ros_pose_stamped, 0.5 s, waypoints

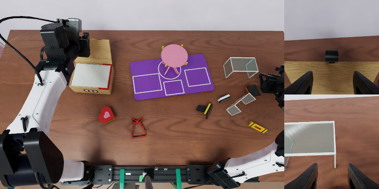R 412 -527 117, 87 -1 -50, -4 -100 -5, 34. L 501 266 251, 85 -7 -52, -8 -100 -1, 45. Camera 67 36 793, 35 -1 -94, 0 -100 1
right_pose: {position: {x: 0.4121, y: -0.5268, z: 0.1170}, orientation: {x: -0.866, y: 0.027, z: -0.500, w: 0.011}}
right_gripper: {position: 0.0343}
left_pose: {position: {x: 0.5006, y: 0.2663, z: 0.2508}, orientation: {x: 0.871, y: -0.037, z: 0.490, w: 0.018}}
left_gripper: {position: 0.0451}

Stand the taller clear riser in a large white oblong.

right_pose: {position: {x: 0.4131, y: -0.5306, z: 0.0748}, orientation: {x: -0.865, y: 0.001, z: -0.501, w: 0.003}}
right_gripper: {position: 0.0335}
left_pose: {position: {x: 0.5007, y: 0.2660, z: 0.2511}, orientation: {x: 0.871, y: -0.037, z: 0.490, w: 0.018}}
left_gripper: {position: 0.0460}
